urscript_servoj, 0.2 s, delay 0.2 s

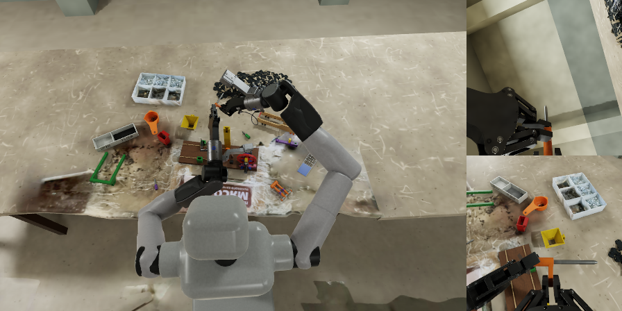R joints 105 36 -82 -76 77 54 32, 557 -5 299, 37 68 -64, 88 -47 1, 6. L joints -43 17 55 -113 109 41 -60, 547 32 305, 98 1 19, 18 31 -93, 21. Camera -122 -22 1145, 48 -1 -88, -5 -100 -1
servoj([1.8309, 0.6310, -1.4389, -1.3294, 1.3382, 0.9381, 0.5585]) # right
rq_move(235) # right
servoj([-0.7513, 0.2940, 0.9554, -1.9705, 1.9014, 0.7166, -1.0481]) # left
rq_move(178) # left

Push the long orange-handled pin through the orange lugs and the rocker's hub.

servoj([1.8314, 0.6309, -1.4390, -1.3288, 1.3389, 0.9368, 0.5576]) # right
rq_move(255) # right
servoj([-0.7489, 0.3033, 0.9548, -1.9740, 1.8873, 0.7166, -1.0321]) # left
rq_move(255) # left
